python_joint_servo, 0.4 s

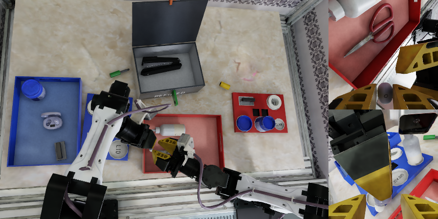R joints 69 94 29 51 12 28, 189 80 132, 55 80 -23, 70 -59 -40, 34. L joints -15 99 66 -71 51 14, 203 105 122, -38 -68 -62, -23 -58 78, 14. Camera 153 202 860, 20 -19 -96, -5 -98 19
right.servo_j([1.196, 1.634, 0.509, 0.889, 0.215, 0.487])
right.gripper.move(0.034)
left.servo_j([-0.261, 1.720, 1.147, -1.243, 0.884, 0.248])
left.gripper.move(0.014)

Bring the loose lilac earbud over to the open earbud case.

right.servo_j([1.221, 1.571, 0.443, 0.868, 0.229, 0.490])
right.gripper.move(0.035)
left.servo_j([-0.257, 1.715, 1.140, -1.230, 0.884, 0.251])
left.gripper.move(0.000)
